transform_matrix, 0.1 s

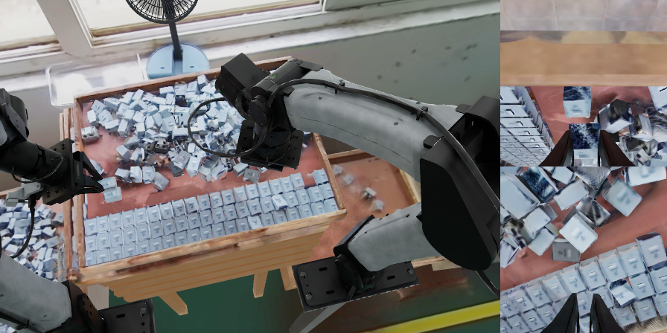R 215 -117 97, 15 1 -99, -40 -91 -7, 11. L 259 196 56, 2 -45 -89, 100 3 1, 19. Camera -116 -6 737, 45 -11 -88, -22 -97 1
right matrix: 0.904 -0.400 0.149 0.215 -0.405 -0.914 0.008 -0.117 0.133 -0.067 -0.989 0.097; gripper: 0.011
left matrix: -0.018 1.000 0.021 0.259 0.891 0.026 -0.454 0.196 -0.454 0.010 -0.891 0.056; gripper: 0.019

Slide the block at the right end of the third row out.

right matrix: 0.943 -0.225 0.246 0.210 -0.232 -0.973 -0.002 -0.156 0.240 -0.055 -0.969 0.096; gripper: 0.008
left matrix: -0.021 1.000 0.004 0.253 0.882 0.020 -0.471 0.196 -0.471 -0.007 -0.882 0.050; gripper: 0.007
